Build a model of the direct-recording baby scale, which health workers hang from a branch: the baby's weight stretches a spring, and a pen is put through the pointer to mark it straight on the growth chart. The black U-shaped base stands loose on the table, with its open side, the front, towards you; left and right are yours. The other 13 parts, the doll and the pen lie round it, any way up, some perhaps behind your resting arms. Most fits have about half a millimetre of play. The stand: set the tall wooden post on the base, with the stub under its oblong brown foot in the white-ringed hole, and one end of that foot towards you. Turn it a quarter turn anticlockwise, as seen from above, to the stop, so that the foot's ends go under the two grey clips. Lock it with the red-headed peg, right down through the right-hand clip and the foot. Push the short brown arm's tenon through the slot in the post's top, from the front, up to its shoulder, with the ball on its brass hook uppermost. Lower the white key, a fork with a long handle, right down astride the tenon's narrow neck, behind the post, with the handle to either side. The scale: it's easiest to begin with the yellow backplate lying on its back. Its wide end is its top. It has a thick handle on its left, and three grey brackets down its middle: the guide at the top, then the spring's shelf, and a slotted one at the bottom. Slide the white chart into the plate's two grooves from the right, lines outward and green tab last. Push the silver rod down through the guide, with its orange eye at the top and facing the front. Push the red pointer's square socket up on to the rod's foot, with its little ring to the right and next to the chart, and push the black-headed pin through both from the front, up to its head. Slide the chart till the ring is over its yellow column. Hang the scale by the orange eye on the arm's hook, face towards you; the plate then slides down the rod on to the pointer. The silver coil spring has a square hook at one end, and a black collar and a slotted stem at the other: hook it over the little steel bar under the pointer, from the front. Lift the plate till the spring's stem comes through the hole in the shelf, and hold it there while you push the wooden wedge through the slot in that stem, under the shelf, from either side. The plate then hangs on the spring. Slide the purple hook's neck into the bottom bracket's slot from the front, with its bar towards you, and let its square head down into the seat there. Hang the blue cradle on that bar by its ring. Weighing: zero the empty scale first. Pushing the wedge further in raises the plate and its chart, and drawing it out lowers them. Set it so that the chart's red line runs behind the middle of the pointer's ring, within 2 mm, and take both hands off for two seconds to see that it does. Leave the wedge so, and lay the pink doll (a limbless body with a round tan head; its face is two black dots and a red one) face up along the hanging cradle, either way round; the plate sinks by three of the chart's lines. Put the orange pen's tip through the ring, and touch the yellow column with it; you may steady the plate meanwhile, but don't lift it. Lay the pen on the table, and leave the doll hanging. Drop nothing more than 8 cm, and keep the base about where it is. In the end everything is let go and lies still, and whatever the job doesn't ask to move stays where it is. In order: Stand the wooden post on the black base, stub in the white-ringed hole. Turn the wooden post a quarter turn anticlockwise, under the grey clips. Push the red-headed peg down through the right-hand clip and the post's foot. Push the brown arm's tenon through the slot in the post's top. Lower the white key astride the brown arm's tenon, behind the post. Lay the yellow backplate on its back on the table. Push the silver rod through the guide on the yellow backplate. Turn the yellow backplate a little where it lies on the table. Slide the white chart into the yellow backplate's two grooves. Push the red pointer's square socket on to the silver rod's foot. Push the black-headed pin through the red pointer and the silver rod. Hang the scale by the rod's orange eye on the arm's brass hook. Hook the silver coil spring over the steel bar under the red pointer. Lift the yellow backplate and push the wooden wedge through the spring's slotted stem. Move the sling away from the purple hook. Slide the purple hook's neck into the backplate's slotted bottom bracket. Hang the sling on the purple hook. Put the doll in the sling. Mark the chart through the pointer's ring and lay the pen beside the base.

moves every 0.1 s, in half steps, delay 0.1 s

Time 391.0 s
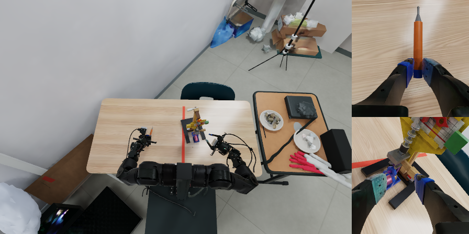C562 R550785365424522561544448573033e588748286 L458819375534569563594480471010e433757295

R530452501528470489500 L618488463507530476491
R522464501522476491500 L614486461505524474491
R520470503518482493500 L612482459503518470491
R516476501514486493500 L612478455498512464491
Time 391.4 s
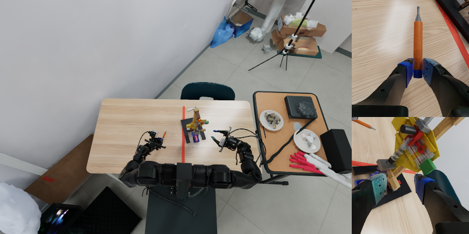C562 R555776365415517550527433569033e591744291 L480816368557558558582465455010e436760292

R514482501512488495500 L610474453496508462491e537524472
R508488500508490498500 L610472451494504460491e541524470
R506494502504494498500 L606470453492502458491
L604470453492502458491
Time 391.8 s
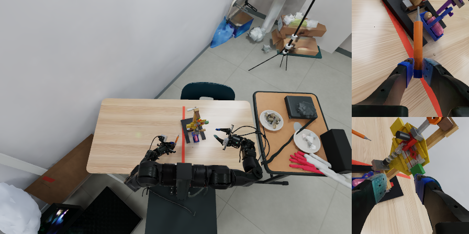C562 R557773365412516546521428566033e592743293 L502811359573543554568443454010e443764288

L606470451492502458491
R500504498 L606466453490498456491
L604464457488496454491
L595450476482486451491
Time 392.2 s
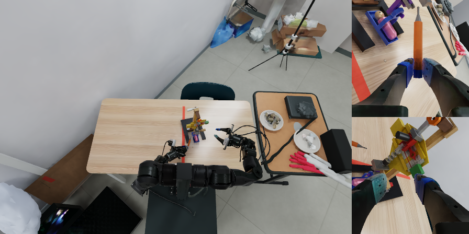C562 R557773365412516545521428566033e592742294 L524803350582521553547422458010e453768283

L586436494474476449491
L573420513468466449491
Re502498500 L540446510479478469491e535502486
Re502498500 L512476503496492490491e496502506
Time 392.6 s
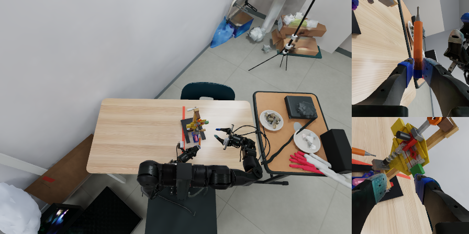C562 R557774365412517545520428567033e592742294 L540790350576506564524405481010e464769280

Re500498498 L496502502e481502515
L521462517485484479491
Re502498498 L525462513485484479491e524502501
Re502498498 L518472503495494488491e504502508
